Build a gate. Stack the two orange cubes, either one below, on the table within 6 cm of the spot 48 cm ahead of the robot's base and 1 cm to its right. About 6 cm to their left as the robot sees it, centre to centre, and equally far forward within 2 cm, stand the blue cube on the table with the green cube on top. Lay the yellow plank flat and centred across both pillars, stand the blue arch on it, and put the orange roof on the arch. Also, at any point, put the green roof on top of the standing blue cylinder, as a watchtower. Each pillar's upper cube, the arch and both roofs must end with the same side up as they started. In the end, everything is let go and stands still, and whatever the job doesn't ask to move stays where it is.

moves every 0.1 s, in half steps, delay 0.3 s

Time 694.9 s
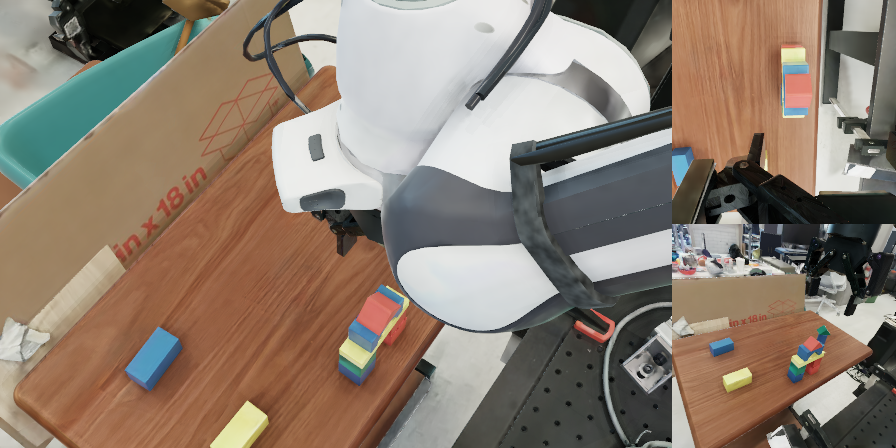C559 R511658330502600499580498440088e594525279

done
